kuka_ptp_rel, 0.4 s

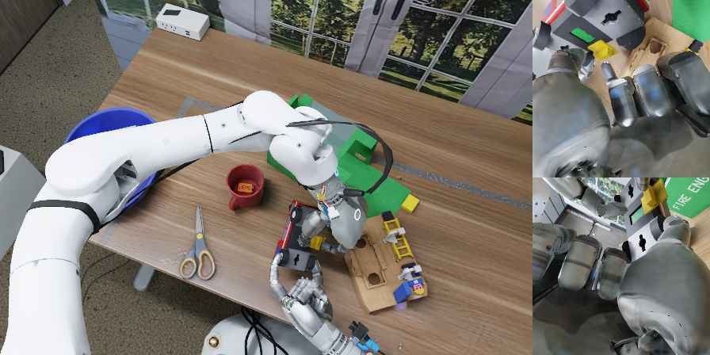R joints -31 -56 -88 -107 -153 -44 4, 387 42 147, 96 25 14, 29 -85 -43, 67, tips -66 -124 235, -63 -207 236, -23 -142 136, -2 -144 133, 17 -151 126. L joints -22 36 85 -90 10 -47 -56, 422 24 173, 2 40 -91, 29 -88 -38, 25, tips -77 146 218, -77 179 219, -45 148 126, -24 150 123, -4 157 116. Camera 111 14 1034, 43 16 -89, 35 -94 0

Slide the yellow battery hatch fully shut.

R: GRIP(23.9)
L: PTP_REL {A1 -0.21, A2 -1.73, A3 0.11, A4 -2.72, A5 4.64, A6 1.56, A7 -0.45}
L: GRIP(27.6)
